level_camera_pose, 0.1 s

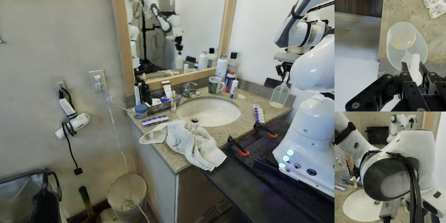R 673 327 884, 12 99 9, -63 0 77, 19. Camera 498, 0 51 86, 100 0 0
R668582471512599509437500577019

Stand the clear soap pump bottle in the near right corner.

R670584472514598511435501576000
